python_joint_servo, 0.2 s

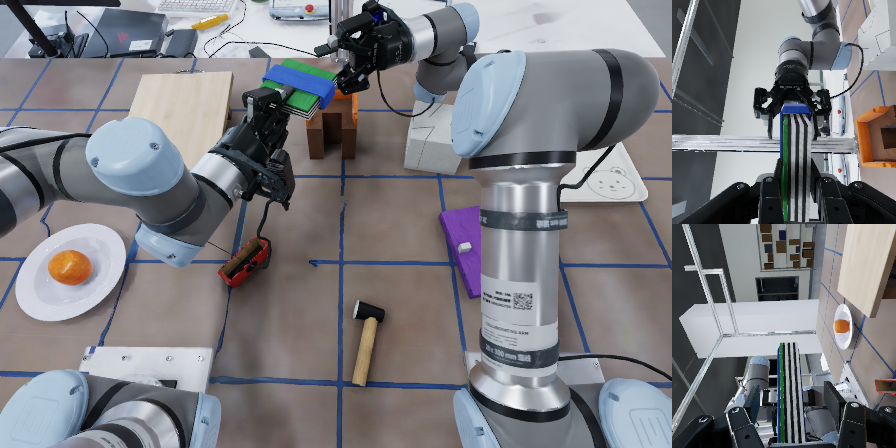R joints 93 -36 67 -213 24 91, 549 39 320, -46 89 0, 0 0 -100, 62. L joints -98 -76 -130 -153 -72 268, 470 91 321, 90 -44 0, -1 -2 -100, 21. Camera 4 -2 725, 49 2 -87, 2 -100 -1
right.servo_j([1.631, -0.632, 1.176, -3.711, 0.413, 1.585])
right.gripper.move(0.062)
left.servo_j([-1.708, -1.329, -2.264, -2.679, -1.259, 4.683])
left.gripper.move(0.021)

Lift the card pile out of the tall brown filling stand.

right.servo_j([1.590, -0.823, 1.559, -3.905, 0.141, 1.587])
left.gripper.move(0.000)
